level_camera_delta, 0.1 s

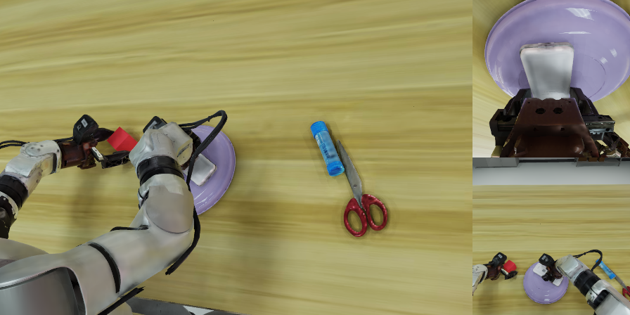R -411 697 432, -35 86 38, -74 -1 -67, 47. L -573 711 504, 51 72 47, -68 1 73, 79. Camera 733, -35 81 47, 92 40 0

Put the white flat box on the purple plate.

R498496506502500500455 L499501502501500499501
